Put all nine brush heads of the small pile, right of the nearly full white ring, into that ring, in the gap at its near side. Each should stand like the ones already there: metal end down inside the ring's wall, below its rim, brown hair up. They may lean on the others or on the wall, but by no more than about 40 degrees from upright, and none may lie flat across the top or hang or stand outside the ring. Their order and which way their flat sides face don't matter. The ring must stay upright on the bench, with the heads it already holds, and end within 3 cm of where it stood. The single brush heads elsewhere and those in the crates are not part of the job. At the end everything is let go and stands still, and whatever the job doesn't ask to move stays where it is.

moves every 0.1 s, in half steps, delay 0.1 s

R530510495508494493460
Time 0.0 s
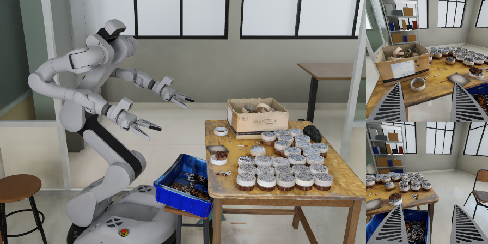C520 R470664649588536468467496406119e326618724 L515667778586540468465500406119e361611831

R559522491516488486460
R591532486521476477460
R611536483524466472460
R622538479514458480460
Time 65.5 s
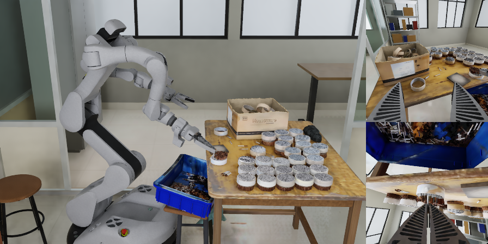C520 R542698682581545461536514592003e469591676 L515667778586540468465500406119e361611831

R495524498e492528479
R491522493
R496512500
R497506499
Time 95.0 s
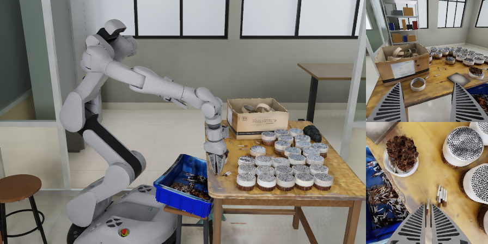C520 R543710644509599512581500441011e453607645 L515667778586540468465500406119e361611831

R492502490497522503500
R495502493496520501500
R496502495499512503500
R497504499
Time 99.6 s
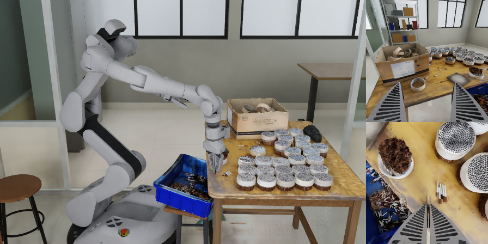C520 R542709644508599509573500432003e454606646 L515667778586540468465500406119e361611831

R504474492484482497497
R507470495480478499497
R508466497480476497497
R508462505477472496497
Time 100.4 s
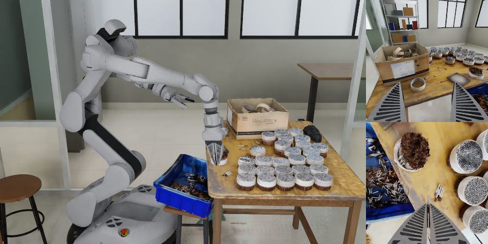C520 R543698645512598485591483463003e454595641 L515667778586540468465500406119e361611831

R508460527471464496497
R507462536470462494497
R506464538468462495497
R503468544468460495497
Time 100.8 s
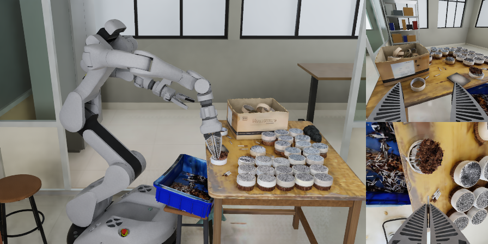C520 R543692651520593469597476491003e456589643 L515667778586540468465500406119e361611831

R505470547468458495497
R502474551466456495497
R501476555466456493497
R499478556466458493497
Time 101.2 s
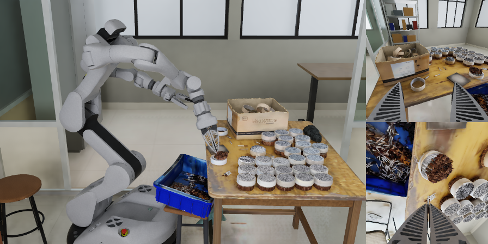C520 R543688661534584457594475525003e460582648 L515667778586540468465500406119e361611831

R498482554468460495497
R501486549471464496497
R501490544475466496497
R500494536477472496497e516494537
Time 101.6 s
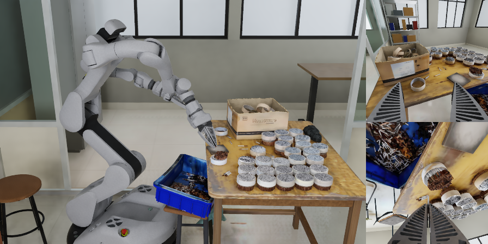C520 R542686672550572451581482556003e465578658 L515667778586540468465500406119e361611831

R498496530480474497497
R493506526482478498497
R496506525484480497497
R501506521486480497497
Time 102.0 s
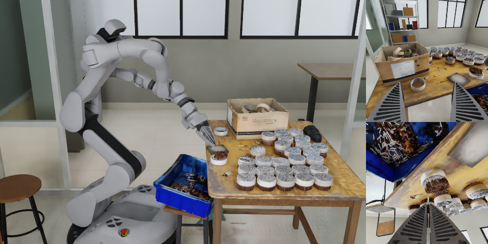C520 R541686676558565450572488568003e467578665 L515667778586540468465500406119e361611831

R499510520487482499497
R499512515487484499497
R501510515487484499497
R502510512489484498497
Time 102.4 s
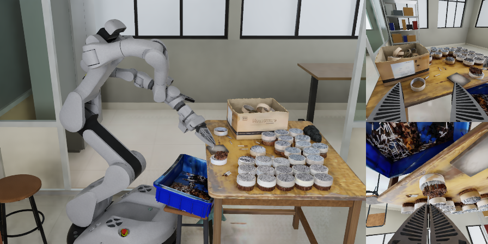C520 R541689680564560452564494577003e469579670 L515667778586540468465500406119e361611831

R504508511489484498497e502516510
R503510508489486498497e502518506
R498514501489488498497
R501512504490486497497
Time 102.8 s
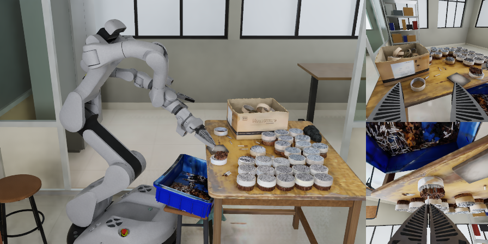C520 R541691681570555454554501584003e470582673 L515667778586540468465500406119e361611831

R503508508491486499497
R503508508489486500497
R503510508489486498497e501518502
R503510509490486497497e499522498
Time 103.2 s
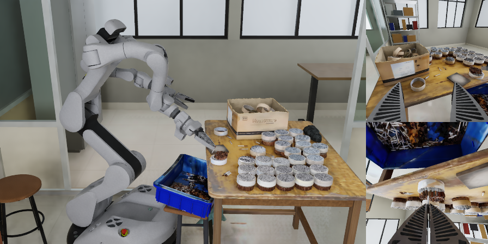C520 R542693684575550458545506589003e470584676 L515667778586540468465500406119e361611831

R497514497491490499497
R500510500489490500497
R502506506491488499497
R503506508493490498497e498516494
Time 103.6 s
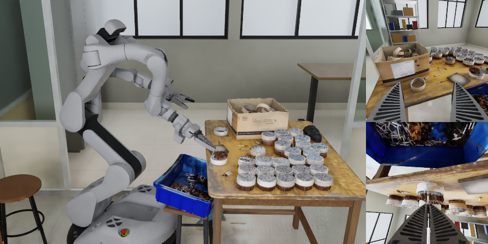C520 R542696683578548460539512591003e470587677 L515667778586540468465500406119e361611831

R501508504495492498497e497518486
R499508492
R498504494
hold
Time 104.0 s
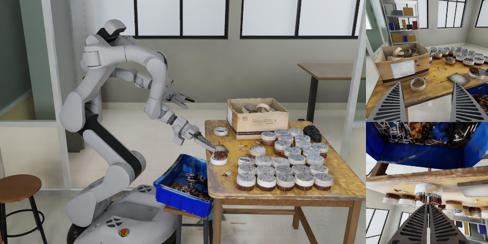C520 R542697684580546462536514592003e470589676 L515667778586540468465500406119e361611831

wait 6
R502506499500500500509
R503512497
R501520497
R498526501
